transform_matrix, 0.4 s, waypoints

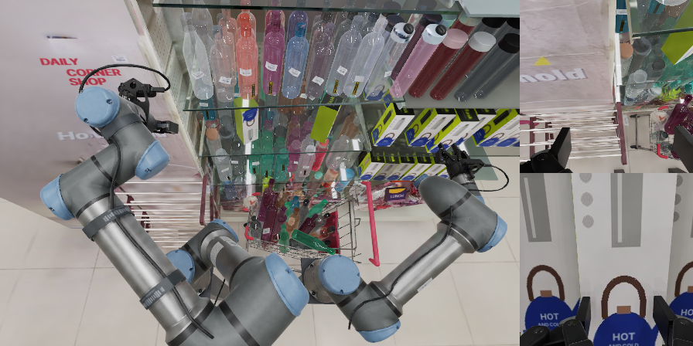R 575 -847 83, 100 0 -6, 0 -100 -1, 56. L 375 310 422, 48 0 -88, -2 -100 -1, 88. Camera -105 3 1081, 46 0 -89, 2 -100 1
right matrix: 0.061 0.002 0.998 0.575 -0.007 -1.000 0.003 -0.847 0.998 -0.007 -0.061 0.083; gripper: 0.056
left matrix: 0.879 -0.018 0.477 0.375 -0.020 -1.000 -0.001 0.310 0.477 -0.008 -0.879 0.422; gripper: 0.088

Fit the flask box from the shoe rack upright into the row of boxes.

right matrix: 0.060 0.002 0.998 0.586 -0.009 -1.000 0.003 -0.848 0.998 -0.009 -0.060 0.084; gripper: 0.047
